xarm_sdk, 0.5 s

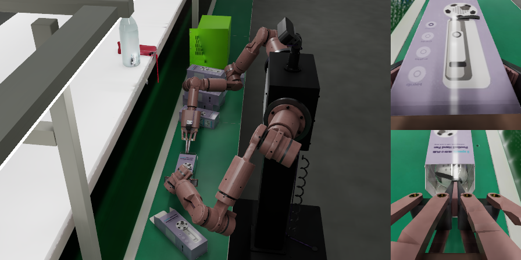R 372 -64 57, 1 69 -73, 100 -1 0, 0. L 364 114 27, 0 -81 -59, -100 0 0, 78. Camera 114 1551 1291, 11 -82 -56, -99 -14 0
right.set_servo_cartesian([372.3, -64.1, 56.6, 179.7, -43.4, 89.6])
right.set_gripper_position(0)
left.set_servo_cartesian([364.2, 113.9, 27.2, -179.8, -54.1, -90.2])
left.set_gripper_position(814)

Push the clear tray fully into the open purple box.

right.set_servo_cartesian([366.7, -72.3, 53.7, 179.9, -45.2, 89.6])
right.set_gripper_position(5)
left.set_servo_cartesian([364.4, 114.0, 27.3, -179.8, -54.2, -90.2])
left.set_gripper_position(777)
